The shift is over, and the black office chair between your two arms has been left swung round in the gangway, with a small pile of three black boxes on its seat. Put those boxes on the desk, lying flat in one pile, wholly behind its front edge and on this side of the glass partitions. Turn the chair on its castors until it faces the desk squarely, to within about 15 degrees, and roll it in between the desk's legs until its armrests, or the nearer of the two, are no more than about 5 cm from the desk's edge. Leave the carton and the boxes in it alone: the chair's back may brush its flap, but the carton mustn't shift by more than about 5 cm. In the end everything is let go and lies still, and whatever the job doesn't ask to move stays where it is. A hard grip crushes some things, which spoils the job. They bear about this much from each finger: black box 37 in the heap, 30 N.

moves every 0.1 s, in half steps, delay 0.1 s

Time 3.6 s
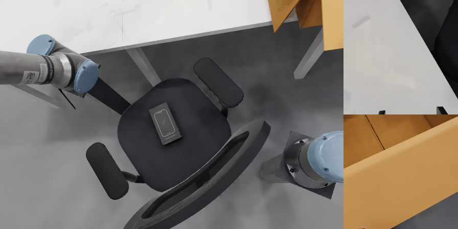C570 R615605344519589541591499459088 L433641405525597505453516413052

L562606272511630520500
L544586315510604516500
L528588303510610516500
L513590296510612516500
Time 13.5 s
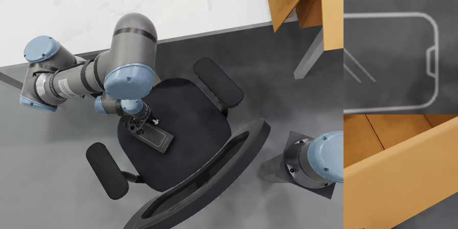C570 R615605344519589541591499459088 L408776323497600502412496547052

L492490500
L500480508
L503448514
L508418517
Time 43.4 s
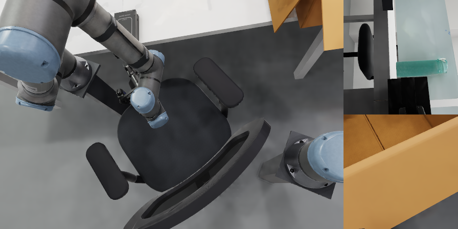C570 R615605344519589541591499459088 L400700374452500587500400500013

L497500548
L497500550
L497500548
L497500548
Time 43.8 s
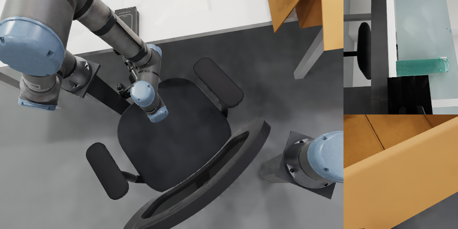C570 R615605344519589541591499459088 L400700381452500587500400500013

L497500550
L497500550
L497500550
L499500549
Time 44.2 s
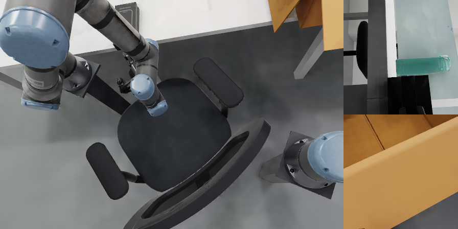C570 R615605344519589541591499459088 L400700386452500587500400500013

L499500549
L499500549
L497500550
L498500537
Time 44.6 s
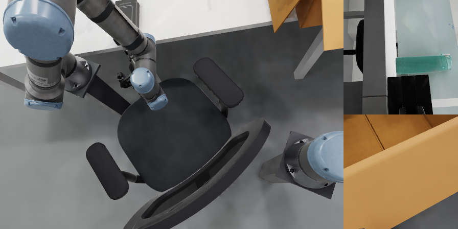C570 R615605344519589541591499459088 L400700392452500587500400500013

L498500525
L499488504
L501478487
L503460470
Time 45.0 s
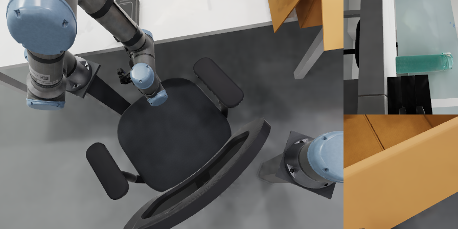C570 R615605344519589541591499459088 L399699395452500587500400500013

L506444455
L512420438496502501540
L515400421492506502540
L514390411481514504540
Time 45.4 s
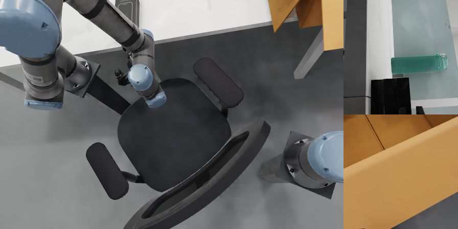C570 R615605344519589541591499459088 L400692389452501588500400501013

L513384407471520507540
L511384405461526507540
L508386408455530510540
L506388408451532511534
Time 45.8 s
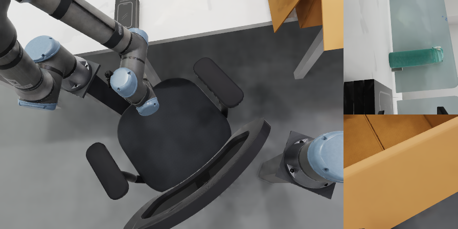C570 R615605344519589541591499459088 L402678378459511591503401513053

L504392411449534512534
L504392411449534510529
L504392411449534510516
L506392410449534510500
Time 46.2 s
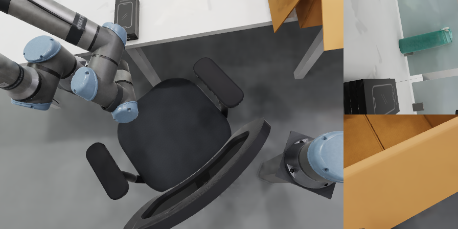C570 R615605344519589541591499459088 L403665368471528591511406533087

L506390410449534510500
L506390408449534510500
L506390408449534510500
L505398415453532509500
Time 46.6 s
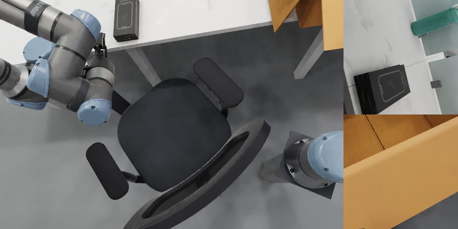C570 R615605344519589541591499459088 L404652357481546587520415550087

L504406421457530510500
L503430444469522507500
L504454462481516504500
L501474479488508503500
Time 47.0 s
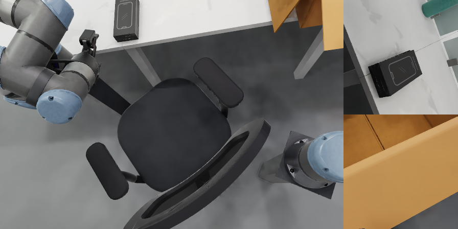C570 R615605344519589541591499459088 L404642349489559580529425560087

L502486489494504501500
L501494494
L501496496
hold
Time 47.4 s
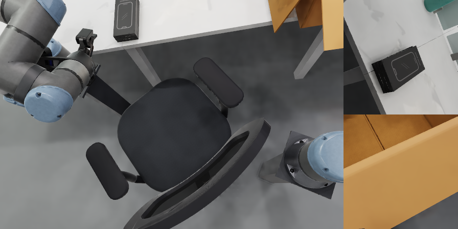C570 R615605344519589541591499459088 L404640347490561578530427561087

hold
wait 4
L501508496
L504522481494502499500
L506548455486506501500
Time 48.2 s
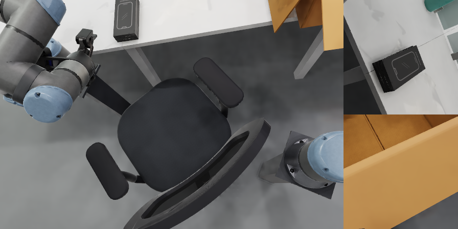C570 R615605344519589541591499459088 L405640347490562578530427561087

L509576424476510501500
L510606391466516504500
L508632358456520506500
L506652328448526508500
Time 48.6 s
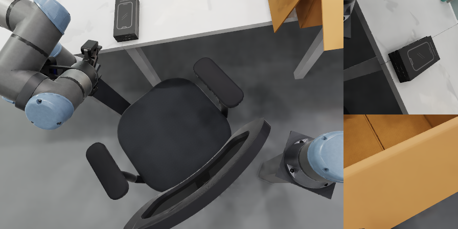C570 R615605344519589541591499459088 L406650337493570571534434567087

L497666302441532510500
L494630341453526509500
L485632327449530510500
L473632313445536511500
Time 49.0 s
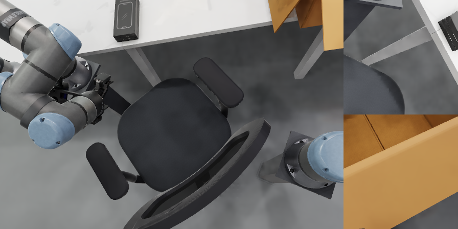C570 R615605344519589541591499459088 L406667316497583555544451576087

L460640292439542510500
L445640277435548511500
L452606326449538510500
L440594329449540510500
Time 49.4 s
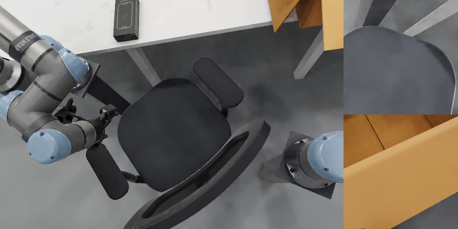C570 R615605344519589541591499459088 L402684291501594533558473577087

L434582339451540509500
L426576340451542509500
L423566352455540508500
L430554374461536507500
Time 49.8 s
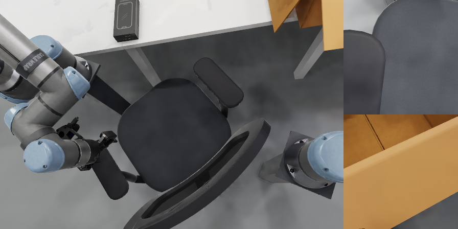C570 R615605344519589541591499459088 L394694272501599513571490570087

L444538408470528505500
L462524441480518503500
L476514467488512503500
L486508483494506501500
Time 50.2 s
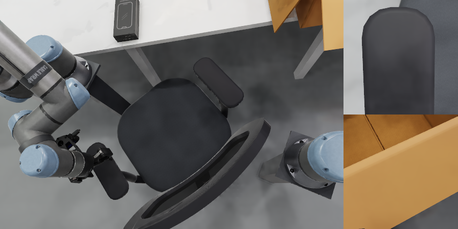C570 R615605344519589541591499459088 L388698262500600501578499562087

L492504494
L495502497
hold
hold
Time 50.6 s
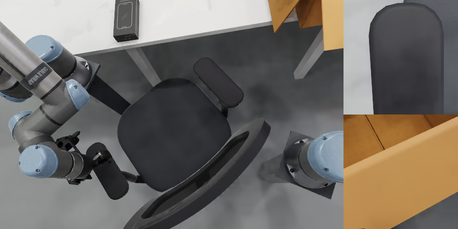C570 R615605344519589541591499459088 L387698261500600500579500561087

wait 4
L505506497
L508510492
L513516487
L516518482
L518518479
L517520478
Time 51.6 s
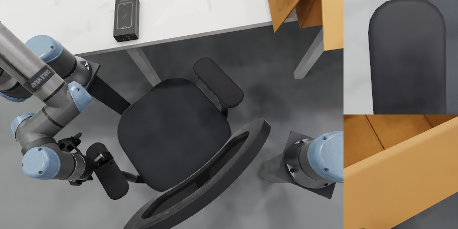C570 R615605344519589541591499459088 L388701259500600500579500561087

L517520478
L517520478
L516518480
L511518485
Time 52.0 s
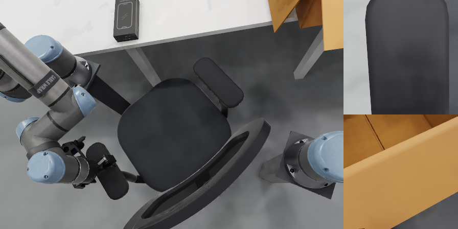C570 R615605344519589541591499459088 L390703257500600500579500561087

L508518490
L505516495
L503516495
L503514497
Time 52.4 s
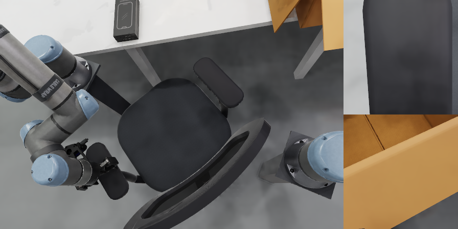C570 R615605344519589541591499459088 L391705256500600500579500561087

L502512498
L500512500
L500510500
L500510500
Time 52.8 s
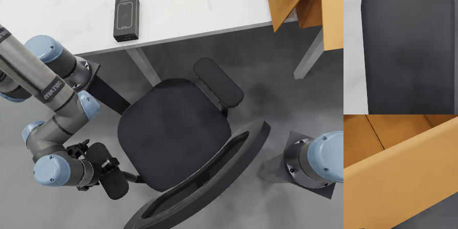C570 R615605344519589541591499459088 L391707256500600500579500561087

L500510500
L500510500
L500510500
L500512500
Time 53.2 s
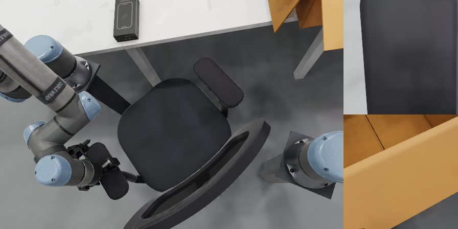C570 R615605344519589541591499459088 L391708256500600500579500561087

L500514500
L500516500
L502516500
L502514500
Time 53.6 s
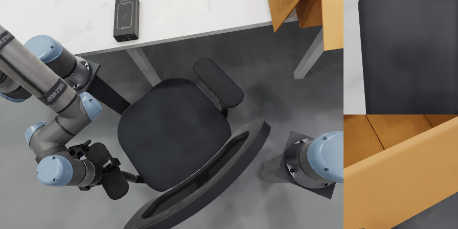C570 R615605344519589541591499459088 L391709256500600500579500561087

L502514500
L500512500
L500510500
L500510500
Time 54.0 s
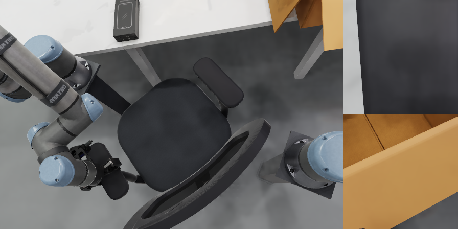C570 R615605344519589541591499459088 L391711255500600500579500561087

L500508500
L500508500
L500508500
L500508500
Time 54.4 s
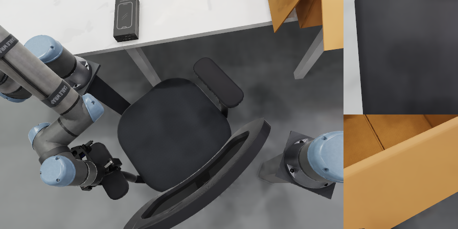C570 R615605344519589541591499459088 L391712255500600500579500561087

L500508500
L500508500
L502508500
L502510500
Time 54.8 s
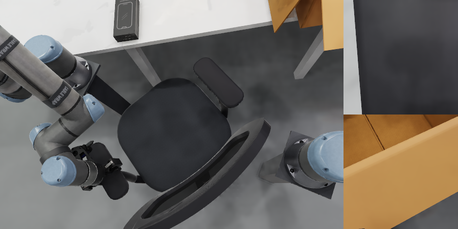C570 R615605344519589541591499459088 L391713255500600500579500561087

L502510500
L500508502
L500504502
hold
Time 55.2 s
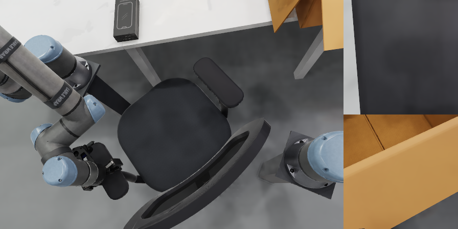C570 R615605344519589541591499459088 L391714255500600500579500561087

hold
hold
L502500500500500500487
L502502500500500500487
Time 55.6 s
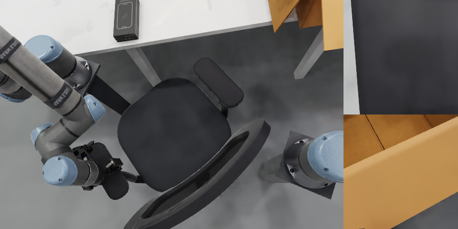C570 R615605344519589541591499459088 L391714256500600500579500561087

L502502500500500500487
hold
L500502500500500500489
L500502500500500500489
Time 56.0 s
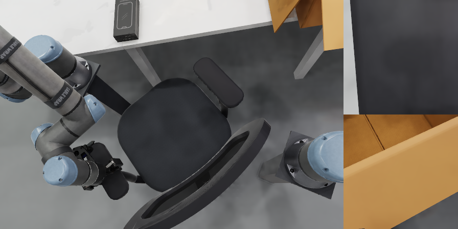C570 R615605344519589541591499459088 L391714256500600500579500561085

L500502500500500500489
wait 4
L498500500
L498498500
hold
hold
L505496511500512500490
L511496522500526500490
L514496525500530500490
L517498531500536500490
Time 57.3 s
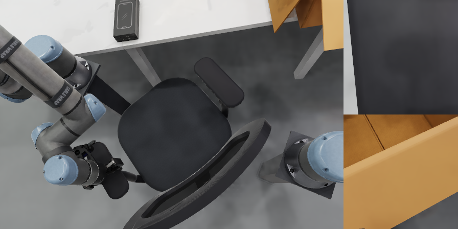C570 R615605344519589541591499459088 L391714257500600500581500558085

L518500535500538500490
L517500539500540500490
L513502532500532498490
L512502534500526498490
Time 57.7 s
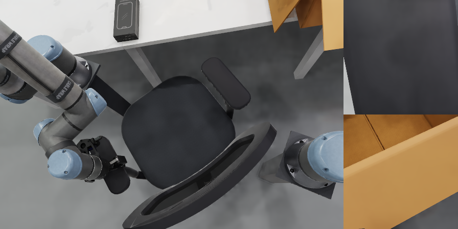C570 R615605344519589541591499459088 L394714261499600500590501543087

L509500537500522498490
L507500541500522500490
L506500546500522500490
L507498548500522500490
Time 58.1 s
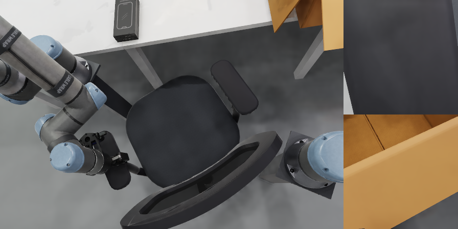C570 R615605344519589541591499459088 L395714265500600500593500536087

L507498548500522500490
L505498548500520500490
L505498548500518500490
L505500548500516500490
